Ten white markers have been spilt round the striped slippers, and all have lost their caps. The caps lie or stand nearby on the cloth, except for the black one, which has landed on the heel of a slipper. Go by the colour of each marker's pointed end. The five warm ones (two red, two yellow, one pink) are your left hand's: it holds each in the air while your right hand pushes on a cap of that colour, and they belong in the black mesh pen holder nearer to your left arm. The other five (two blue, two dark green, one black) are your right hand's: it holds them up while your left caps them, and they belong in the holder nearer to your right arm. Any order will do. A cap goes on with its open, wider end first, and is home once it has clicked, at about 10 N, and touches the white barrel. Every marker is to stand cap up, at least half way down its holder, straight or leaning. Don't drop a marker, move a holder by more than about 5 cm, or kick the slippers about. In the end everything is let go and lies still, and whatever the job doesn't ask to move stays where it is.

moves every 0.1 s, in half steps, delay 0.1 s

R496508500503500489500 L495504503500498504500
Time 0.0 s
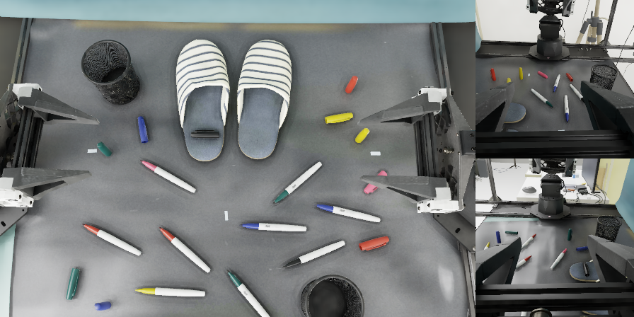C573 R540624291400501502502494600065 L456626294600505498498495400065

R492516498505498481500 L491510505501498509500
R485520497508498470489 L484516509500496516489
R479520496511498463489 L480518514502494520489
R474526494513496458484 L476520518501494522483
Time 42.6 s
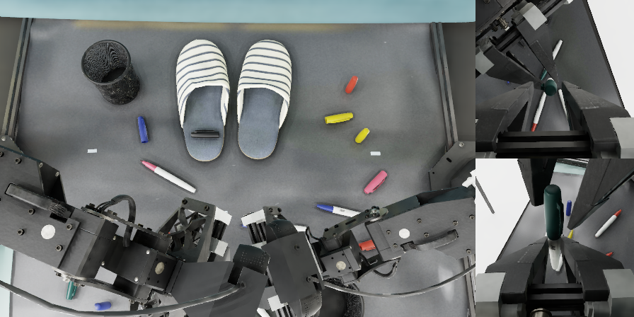C573 R495640249415545471468500595010 L497628250545588482464500407027

R499500505
L497492502
L491486501
R519498496501498495491 L487472505
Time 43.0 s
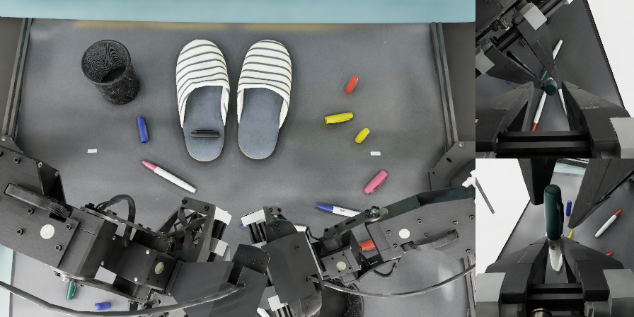C573 R495640249415545471468500595010 L497628250544588483464500407027

R538496490504494486491 L482462508
R561494474507488480491 L476454511495494499500
R577492458505486472491 L475456517491488501500
R572492456502486476491 L477464516489488502500
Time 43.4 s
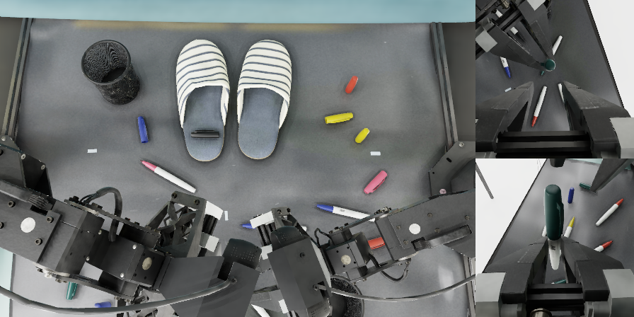C573 R501641248421554471465499594010 L494624251543588483465499406027

R568496458507484480491 L478478522487482505500
R568498458508484482491 L477486527485478506500
R572500456508482482491 L476496530484474509500
R569522463510482481491 L472508532484474509505
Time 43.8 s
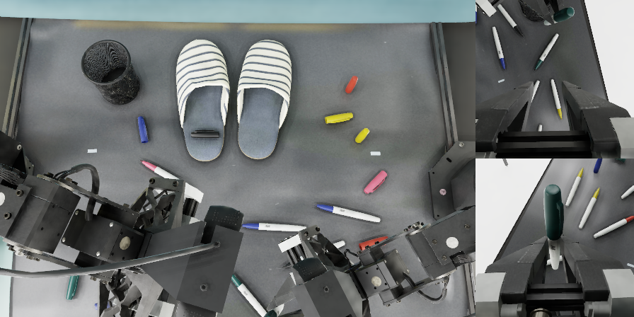C573 R515643240434567467456501590010 L491620255543588480477489403027

R560542477511486480491 L472516532484474509505
R557554483511488480491 L476518530484474509500
R547568494511492482491 L478520529485474511500
R538578501509494483491 L478520529485474511500
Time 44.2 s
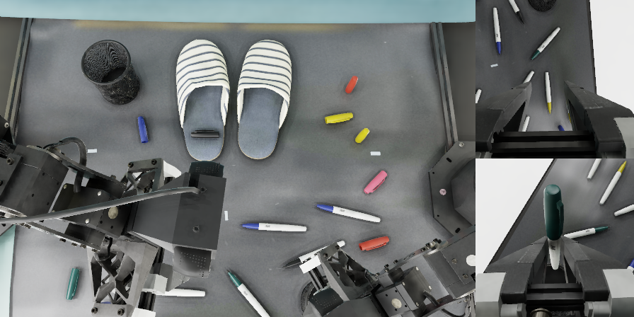C573 R523650236444576466450501586010 L487622259542588478492480402031

R532588507512498484491 L478524529485474511500
R527586510507498489491 L479524528484474509500
R523576508504498495491 L480524525486476508500
R520564507 L483520523488480507500
